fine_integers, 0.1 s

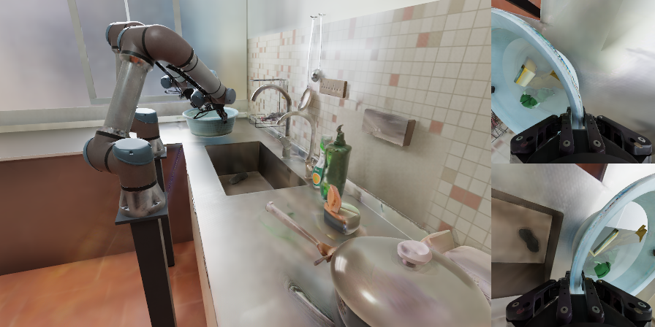R 425 374 344, 30 41 -86, -26 90 34, 24. L 330 685 342, 48 -18 -86, -27 90 -33, 24. Camera 130 -1134 701, 25 89 -38, 96 -28 0
42528,37417,34438,-2841,27150,5573,2428,33019,68469,34239,-4800,26157,-3704,2397

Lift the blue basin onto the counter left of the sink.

43433,39728,34233,-3104,27148,5626,2,33296,70464,34034,-5141,26090,-3711,0
